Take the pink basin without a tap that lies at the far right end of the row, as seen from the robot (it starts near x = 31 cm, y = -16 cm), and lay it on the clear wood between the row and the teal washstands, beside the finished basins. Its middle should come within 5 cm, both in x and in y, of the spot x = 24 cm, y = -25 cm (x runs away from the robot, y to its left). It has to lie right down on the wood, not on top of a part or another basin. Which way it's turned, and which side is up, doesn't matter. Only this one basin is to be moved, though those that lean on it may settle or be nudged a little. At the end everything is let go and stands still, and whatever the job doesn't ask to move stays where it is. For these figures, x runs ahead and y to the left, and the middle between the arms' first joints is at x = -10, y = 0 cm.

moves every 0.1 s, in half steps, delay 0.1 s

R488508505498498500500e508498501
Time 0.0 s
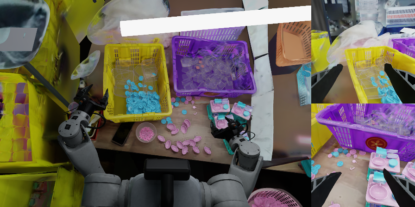C566 R584753342478557579596501527083e573740219 L436716371526524594596502473082e448747252

R457532514494490499500e528494503
R421564515487482495500e551488505
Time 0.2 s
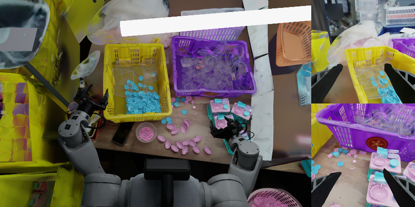C566 R581755344476559577596501529083e576739220 L436716371526524594596502473082e448747252

R398592503479476492500e563484508
R394608482475476490500e565480510
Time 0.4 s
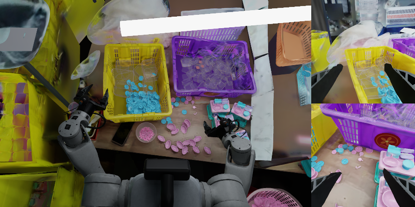C566 R571765345472565571593500536083e582738220 L436716371526524594596502473082e448747252

R411602468477480490500e557480509
R443572467483484492500e537486507
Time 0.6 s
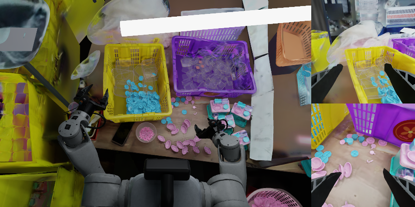C566 R562775342470571564591500542083e587736221 L436716371526524594596502473082e448747252

R476532482492492497500e514494503
R497508494
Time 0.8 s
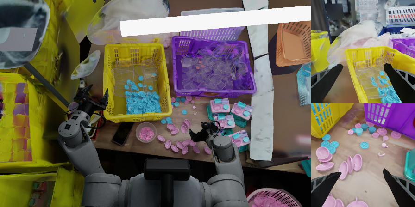C566 R558779340469574560589500546083e589735221 L436716371526524594596502473082e448747252

hold
hold
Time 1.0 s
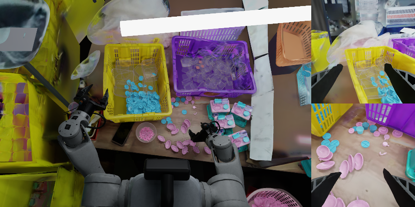C566 R558779340469574560589500546083e590735221 L436716371526524594596502473082e448747252

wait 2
R495514511500500500460
R488528521500500500460
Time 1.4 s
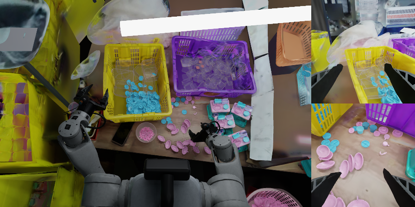C566 R558780340469574560589500546068e589735222 L436716371526524594596502473082e448747252

R481536530500500500460
R479538532500500500474
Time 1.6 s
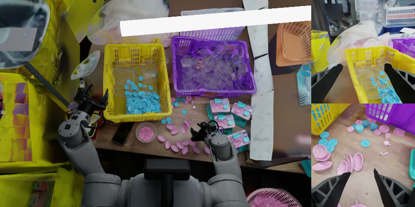C566 R557784343470574560589500545036e588737225 L436716371526524594596502473082e448747252

R481536530500500500487
R482532528
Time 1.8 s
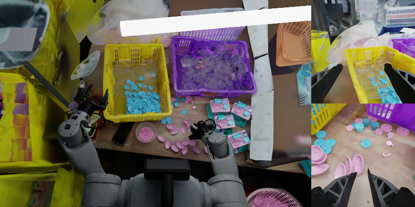C566 R555788346470574560589500545023e587739228 L436716371526524594596502473082e448747252

R486526523
R488522521
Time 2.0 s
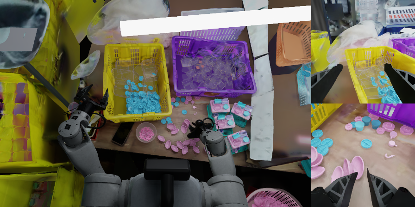C566 R554791348470574560589500545023e586740230 L436716371526524594596502473082e448747252

R490516517
R491512515
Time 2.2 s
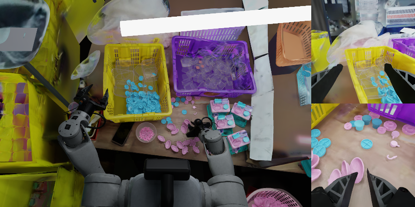C566 R553793350470574560589500545023e585741232 L436716371526524594596502473082e448747252

R495504509502500500483
R498500504502500500483
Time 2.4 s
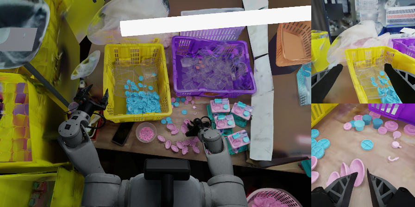C566 R552793351470574560589500545014e585741233 L436716371526524594596502473082e448747252

R498498500500500500493
R500500498
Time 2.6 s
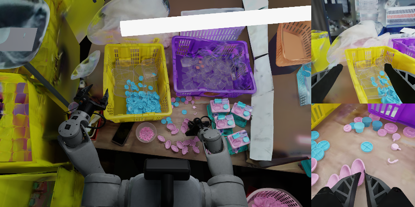C566 R552793352469573561589500545012e585741233 L436716371526524594596502473082e448747252

R508494499
R514490501
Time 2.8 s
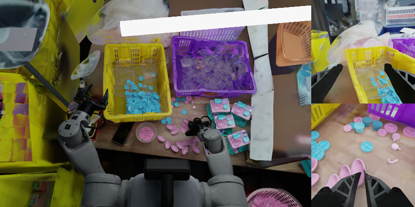C566 R552792351469574560589500545011e585741233 L436716371526524594596502473082e448747252

R522478496500506500491
R523466492500510500491
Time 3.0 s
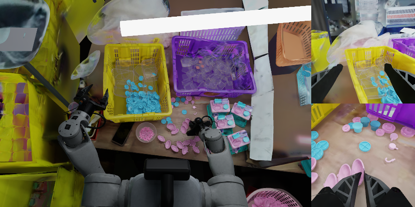C566 R555790351471574560590500544010e585741232 L436716371526524594596502473082e448747252

R519464484500520500492
R512468479500528500492
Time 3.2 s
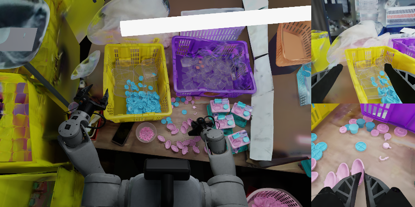C566 R558787350475574562593499537010e583741229 L436716371526524594596502473082e448747252

R501482484500516502492
R497492494
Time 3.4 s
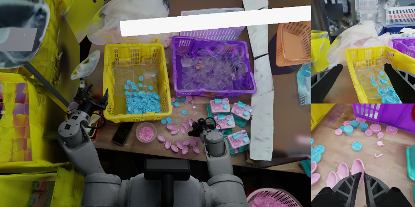C566 R558785348479574564595500531010e580741227 L436716371526524594596502473082e448747252

hold
hold
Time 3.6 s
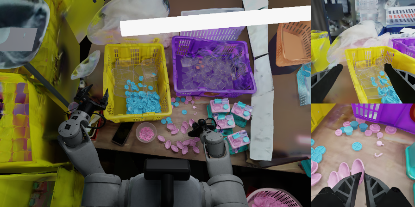C566 R558785347479574564595500531010e579741226 L436716371526524594596502473082e448747252

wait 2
R504500500e502498498
R514506495500506500492e509494491
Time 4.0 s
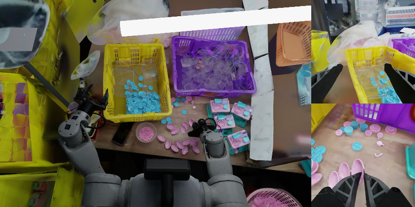C566 R558784348479574564595500531010e580741226 L436716371526524594596502473082e448747252

R527512487502512500504e520486482
R538518480502514498500e530478473
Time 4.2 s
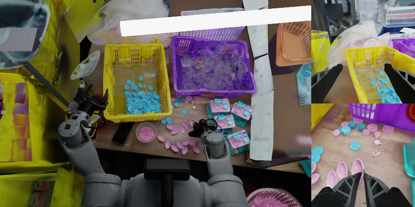C566 R561785347482573566597500526010e581739224 L436716371526524594596502473082e448747252

R546524474498518498490e534474473
R550524471496520500492e534472473
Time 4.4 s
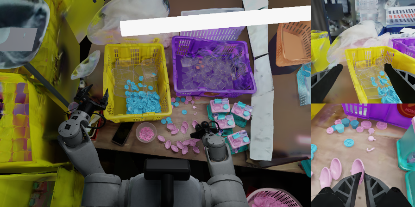C566 R566788344487574566598500519010e584737222 L436716371526524594596502473082e448747252

R547524469496520498504e530474475
R542520472496518498500e524476480
